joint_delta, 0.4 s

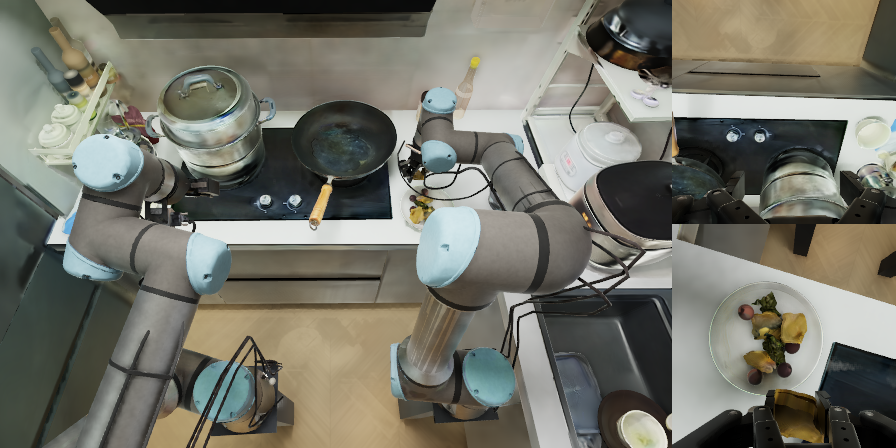R joints 82 -75 101 -118 -90 -21, 583 -230 146, 4 0 -100, -23 97 -1, 40. L joints 71 -126 113 -102 -81 -16, 370 338 412, 46 1 -89, 1 100 2, 88. Camera -97 48 1067, 50 -2 -87, -5 -100 0

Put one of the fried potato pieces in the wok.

R571524338600499571487
